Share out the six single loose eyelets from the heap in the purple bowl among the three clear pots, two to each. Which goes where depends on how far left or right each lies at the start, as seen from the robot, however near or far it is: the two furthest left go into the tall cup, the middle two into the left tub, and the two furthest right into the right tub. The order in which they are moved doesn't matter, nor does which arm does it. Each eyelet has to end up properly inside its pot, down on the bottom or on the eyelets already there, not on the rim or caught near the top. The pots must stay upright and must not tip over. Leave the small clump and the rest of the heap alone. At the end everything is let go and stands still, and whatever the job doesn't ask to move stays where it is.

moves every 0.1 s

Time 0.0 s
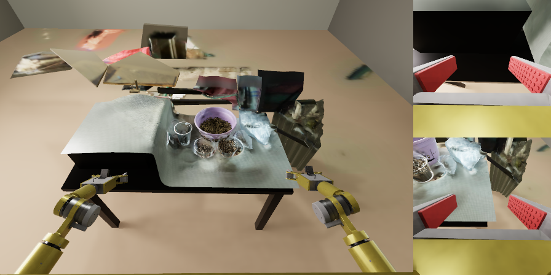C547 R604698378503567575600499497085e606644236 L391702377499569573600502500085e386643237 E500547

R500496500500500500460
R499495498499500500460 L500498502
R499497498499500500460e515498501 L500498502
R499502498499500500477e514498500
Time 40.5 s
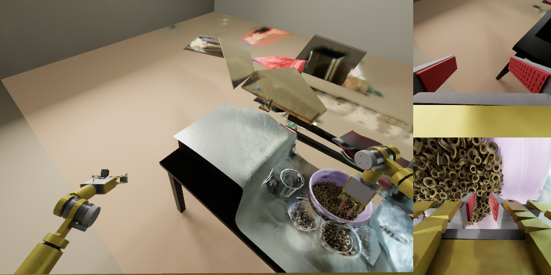C547 R656715342507599489552487416026e654617277 L397702379498569573600502501085e393643239 E500547

R500506499
R500506499
R500506499
R500505499
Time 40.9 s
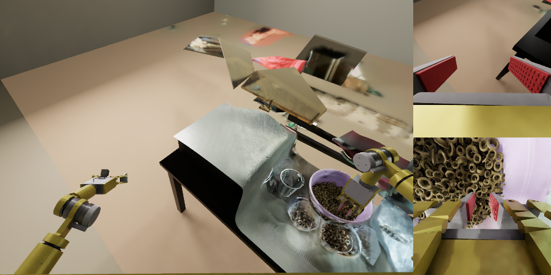C547 R656717342507599490552487416026e653617277 L397702379498569573600502501085e393643239 E500547

R500504499
R501504500
R501504500
R500503499
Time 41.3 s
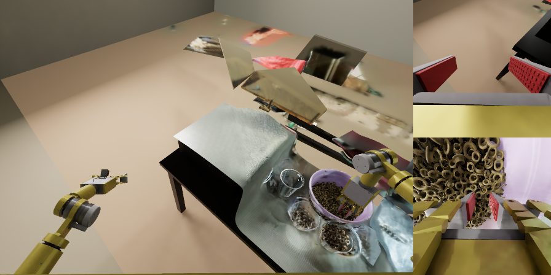C547 R656719342507599489552487415026e653618277 L397702379498569573600502501085e393643239 E500547

R500502499499500500473
R500500500499500500473
R500500500500500500482
hold
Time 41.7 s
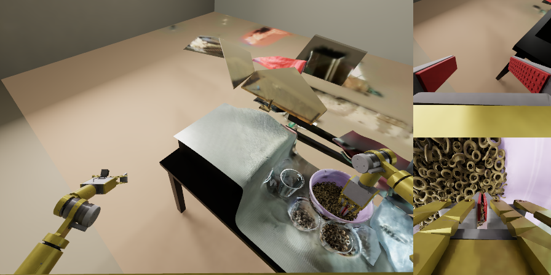C547 R656719342507599489552487416004e653618277 L397702379498569573600502501085e393643239 E500547

hold
hold
R500494500
R500488500
R500491501
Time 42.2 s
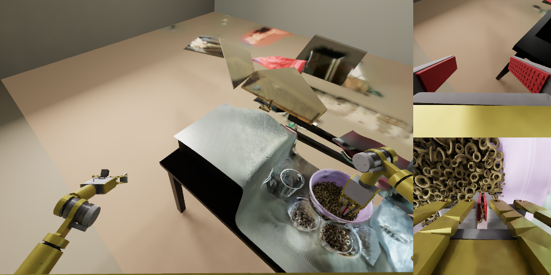C547 R656717342507599489553487416004e653617277 L397702379498569573600502501085e393643239 E500547

R500497500
hold
hold
hold
R496496500499499500497e500500501
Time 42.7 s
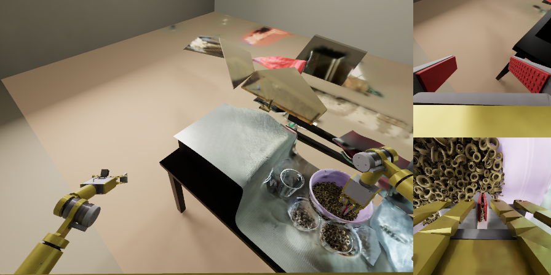C547 R656716341508599488553486416004e654617277 L397702379498569573600502501085e393643239 E500547

R484486497498494500497e499499503
R471473493496487500497e500499503
R464462487494482500497e499498505
R463456483494480499497e499497506
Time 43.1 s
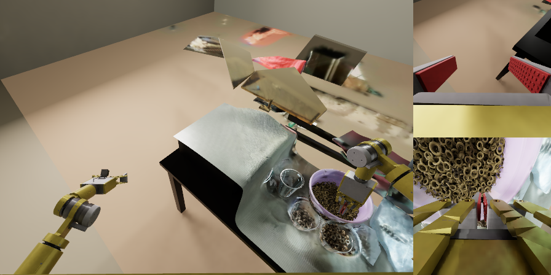C547 R644703336511598483568480429004e653617278 L397702379498569573600502501085e393643239 E500547

R467455479494479498497e499497506
R475458478495480497497e499497506
R483466482496484498497e499498505
R491479489498490499497e499499503
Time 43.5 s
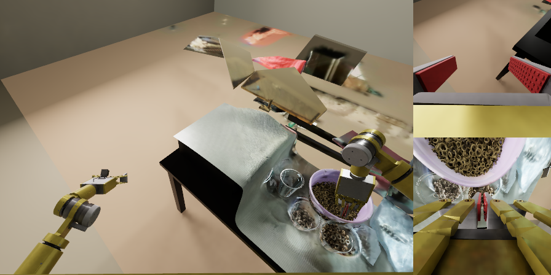C547 R635688328519596480582473450004e653616280 L397702379498569573600502501085e393643239 E500547

R497492496499496499497e500499501
hold
hold
hold
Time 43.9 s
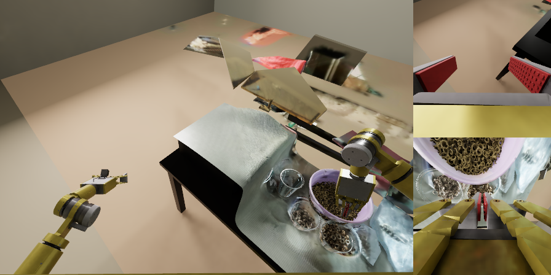C547 R634687327520596480583473452004e652616281 L397702379498569573600502501085e393643239 E500547

hold
R500510498499500498497e496503500
R502532492497498492497e487511501
R503552485495494485497e476519501
R503559482495489482497e469523501
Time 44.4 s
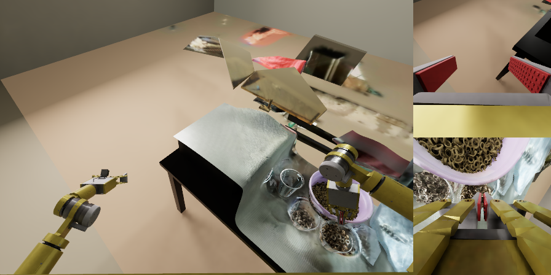C547 R636702324536590477581457459004e647620281 L397702379498569573600502501085e393643239 E500547

R501551486497487484497e470520499
R499531491498491489497e479513499
R499512496499496495497e490505500
R499502500
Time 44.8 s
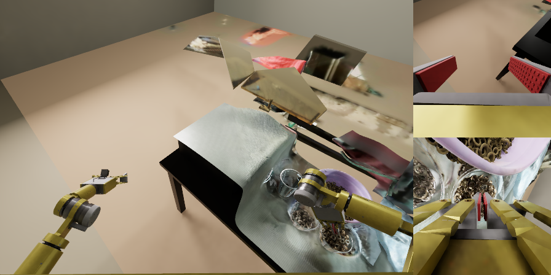C547 R636713320550584480578446469004e639626281 L397702379498569573600502501085e393643239 E500547

hold
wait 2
R500500500500500500525
R500500500500500500525
R500500500500500500522
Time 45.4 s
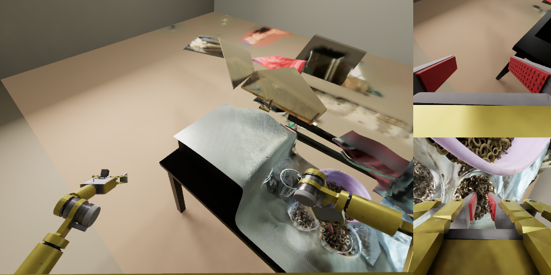C547 R636713320550584480578446469024e639626281 L397702379498569573600502501085e393643239 E500547

R500500500500500500507
hold
hold
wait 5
R499498500500502504500e506498498
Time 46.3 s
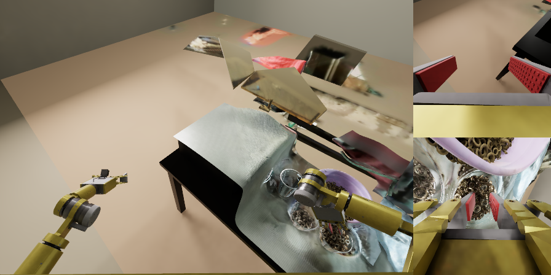C547 R636713320549585480578447468027e640625280 L397702379498569573600502501085e393643239 E500547

R497490501501506512500e519492494
R494476507503510519500e532485490
R492460518507510524500e539480487
R492448526511507524500e540477485
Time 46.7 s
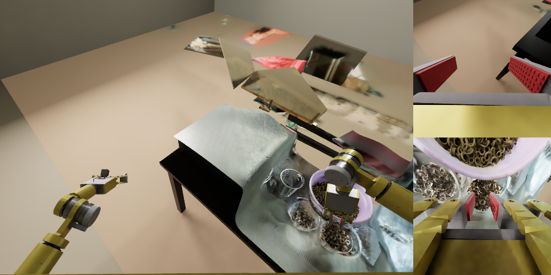C547 R632701325520596482586474456027e651619277 L397702379498569573600502501085e393643239 E500547

R495447525511503519500e533478486
R498462517508501511500e520485491
R500484507504501504500e508494496
R500497501
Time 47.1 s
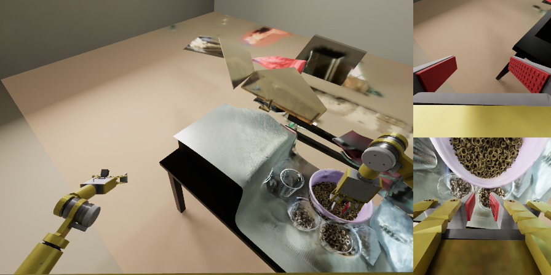C547 R631688331505599491587491452027e660614273 L397702379498569573600502501085e393643239 E500547

hold
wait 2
R503507505501503501500e499502499
R510524518503513502500e495507495
R521542528506523502500e491513491
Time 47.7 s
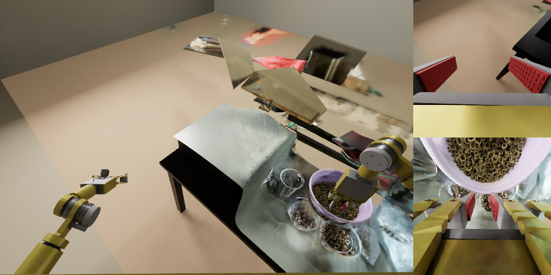C547 R633695337502600494581495441027e658616272 L397702379498569573600502501085e393643239 E500547

R530552527507527502500e489516488
R533551517505524501500e489515488
R525535507503516500500e492510492
R510514501501506500500e497504496
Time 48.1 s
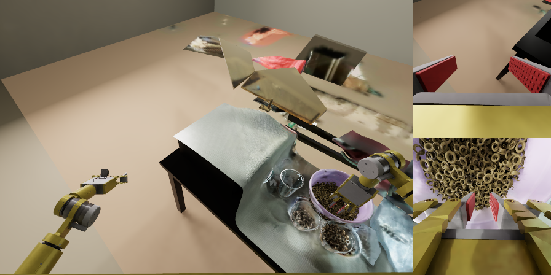C547 R644712343500600501561501421027e655621268 L397702379498569573600502501085e393643239 E500547

R502503499
hold
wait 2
R500504500
R500507500
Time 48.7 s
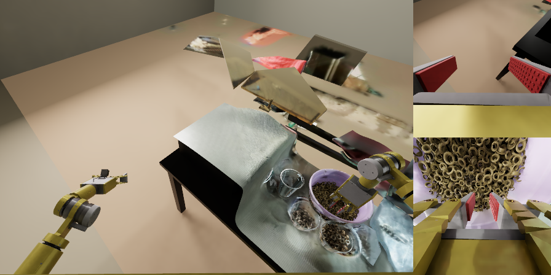C547 R645713343500600501560501420027e655621267 L397702379498569573600502501085e393643239 E500547

R499508499
R499508499
R499506499
R499505500
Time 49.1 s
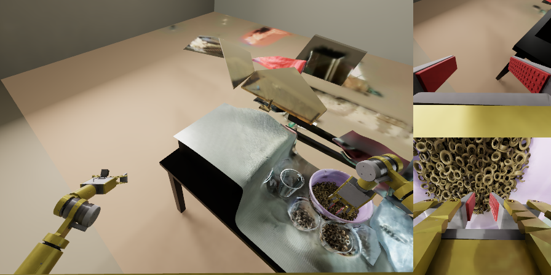C547 R645716344500600501559501420027e654622267 L397702379498569573600502501085e393643239 E500547

R500506500
R500506500
R500505500
R500504500
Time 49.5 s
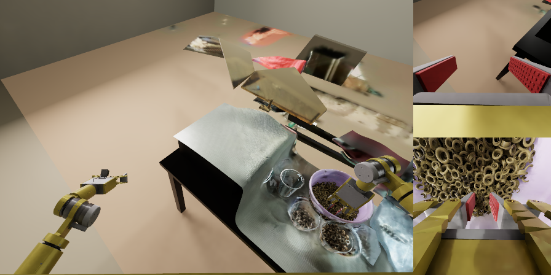C547 R645718344500600501559501420027e653622267 L397702379498569573600502501085e393643239 E500547

R500503500
R500503500
R500502500500500500473
R499501500500500500473
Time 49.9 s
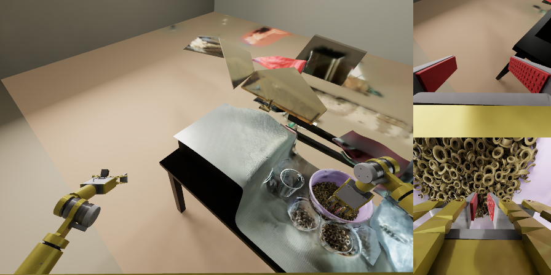C547 R645719344500600501559501420010e653623267 L397702379498569573600502501085e393643239 E500547

R499500500500500500482
hold
hold
hold
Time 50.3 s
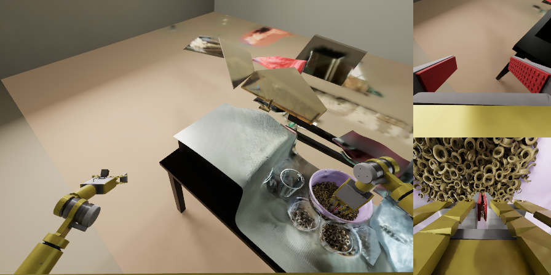C547 R645719344500600501560501420004e653623267 L397702379498569573600502501085e393643239 E500547

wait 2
R500494500
R500488500
R500492500
R501497500
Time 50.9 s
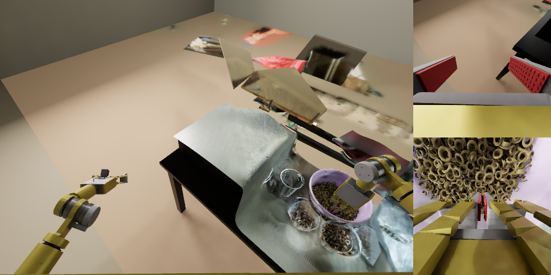C547 R644716343500600501560501420004e654622268 L397702379498569573600502501085e393643239 E500547

R501500500
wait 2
R491491504500499500497e499499505
R469469513501497500497e497496514
R450445521502494500497e494493523
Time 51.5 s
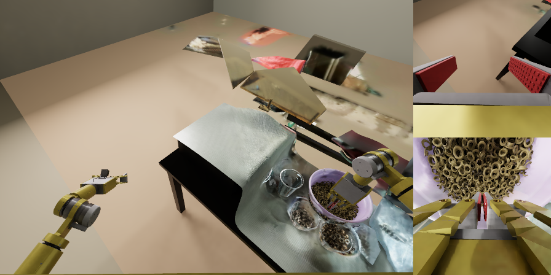C547 R637707346500600501562501422004e653621271 L397702380498569573600502501085e393643239 E500547

R445433519503493500497e493491528
R452436514504494499497e494491525
R470457507503495499497e496493517
R488483503502497500497e498497506
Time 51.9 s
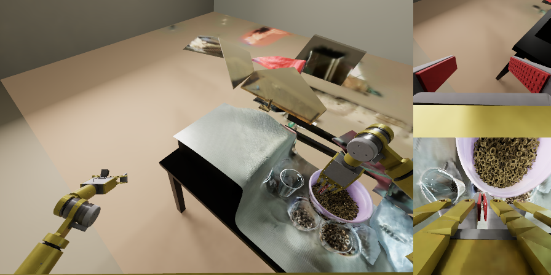C547 R620686351501600506568504427004e651618280 L397702379498569573600502501085e393643239 E500547

R498496501
hold
hold
hold
R494523495499503500497e492510493
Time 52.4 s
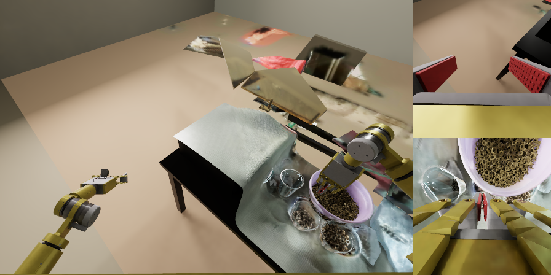C547 R620687351501600506567504426004e649620278 L397702379498569573600502501085e393643239 E500547

R480573479497507501497e476531475
R468608457495509501497e465544458
R471590453495506501497e470535461
R485540474497502501497e486515480
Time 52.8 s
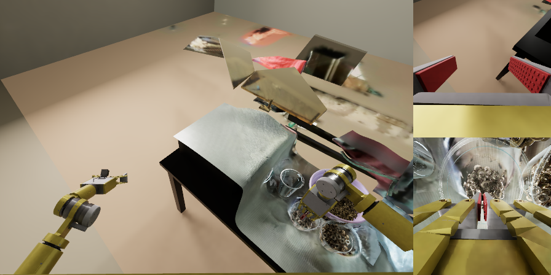C547 R609721336500600500561500421004e639632266 L397702380498569573600502501085e393643239 E500547

R497508493
hold
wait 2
R500500501501500500530
R499500500500500500530
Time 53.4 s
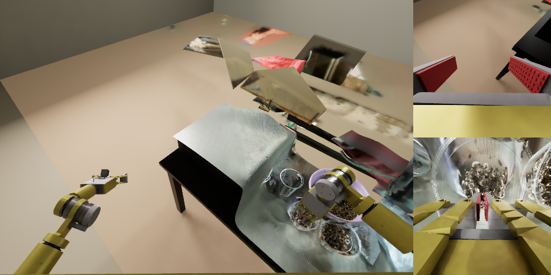C547 R609722336499600501561501420015e639633266 L397702379498569573600502501085e393643239 E500547

R500500499500500500526
R500500501500500500509
hold
hold
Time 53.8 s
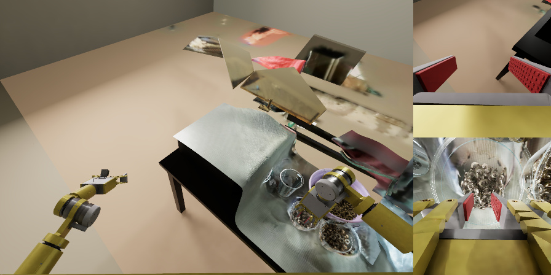C547 R609722336500600501560501420032e639632266 L397702379498569573600502501085e393643239 E500547

hold
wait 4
R504483511500503500500e504493512
R514443534499510501500e513476538
R520411549499514501500e519461555
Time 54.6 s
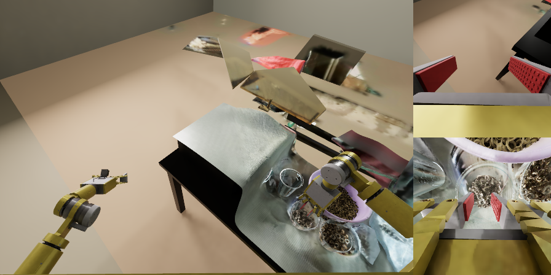C547 R612707344499600498552499415032e641627274 L397702379498569573600502501085e393643239 E500547

R517421540500511500500e516464544
R508463518501504500500e508482519
R503492504
hold
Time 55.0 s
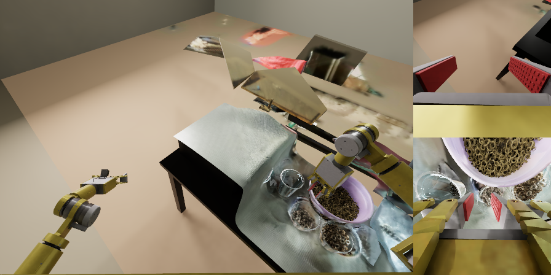C547 R616692352498600499546500411032e645619284 L397702379498569573600502501085e393643239 E500547

hold
hold
R502502502e500499501
R509506508e500497503
R520512514500498500500e501495506
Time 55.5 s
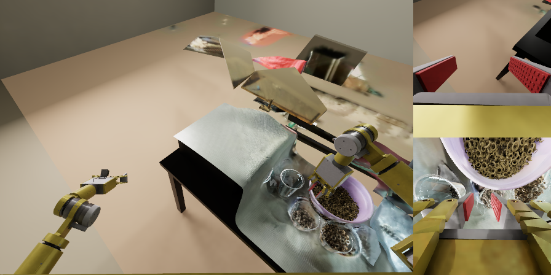C547 R619694353498600499547500412032e645618285 L397702379498569573600502501085e393643239 E500547

R530517519500497500500e502492508
R538519522500498500500e503489510
R545521521500498499500e503487512
R551521519500498499500e503487512
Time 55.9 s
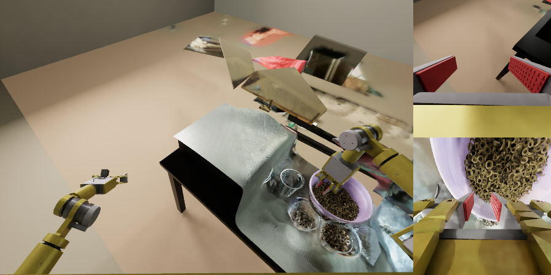C547 R635703362499600499552500414032e646614288 L397702379498569573600502501085e393643239 E500547

R553521515500498500500e503487511
R551519511501499500500e504487510
R547516505501499499500e504488508
R541513502e503490507
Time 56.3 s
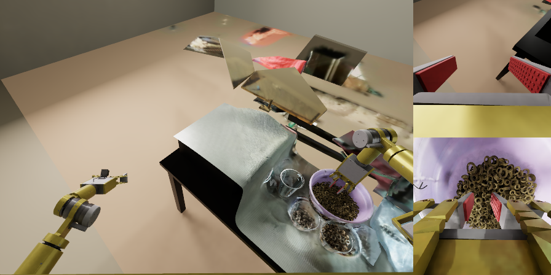C547 R656711367500600500554500416032e648609292 L397702379498569573600502501085e393643239 E500547

R531509500e502492506
R518505499501500500500e502496502
R506502499e501500499
hold
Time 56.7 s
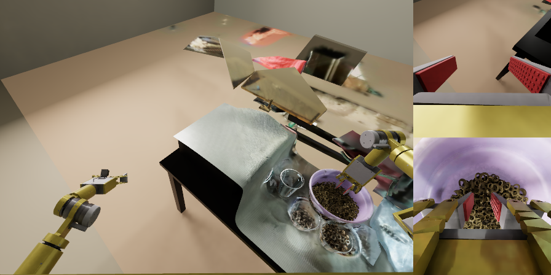C547 R662713367500600501554501416032e648608293 L397702379498569573600502501085e393643239 E500547

hold
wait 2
R500504500
R499507499499499499500
R499508498
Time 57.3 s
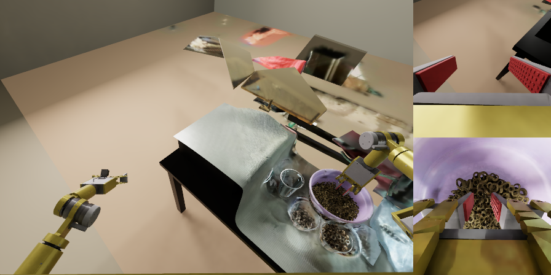C547 R662715366500600500554500416032e647608294 L397702379498569573600502501085e393643239 E500547

R498507500
R499506500
R499506500
R499506500
